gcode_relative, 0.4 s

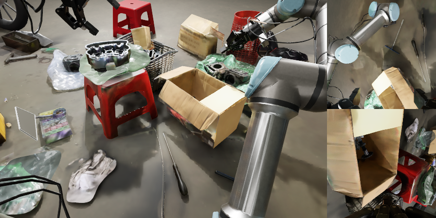R 772 -226 333, -6 79 -62, -46 53 72, 0. L 415 166 571, 0 -71 -71, 0 71 -71, 88. Camera -123 -3 759, 75 4 -66, 5 -100 1

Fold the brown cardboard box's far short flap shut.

T1 G91 G1 X63.6 Y47.5 Z-76.3 A0.2 B9.4 C-9.0 S0.3
T2 G91 G1 X0.0 Y0.0 Z0.0 A0.0 B0.0 C0.0 S87.3
